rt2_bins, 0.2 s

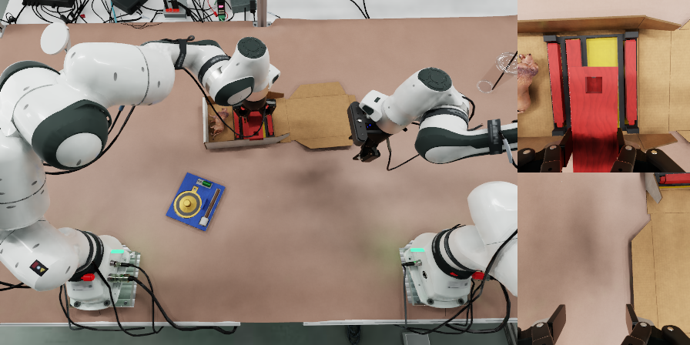R 319 -284 138, -2 25 -97, 100 7 -1, 70. L 451 35 108, 2 -1 -100, 5 -100 1, 49. Camera -91 14 1037, 34 1 -94, 0 -100 -1

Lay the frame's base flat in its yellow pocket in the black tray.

0 128 128 128 128 128 128 56 137 128 125 128 129 131 231
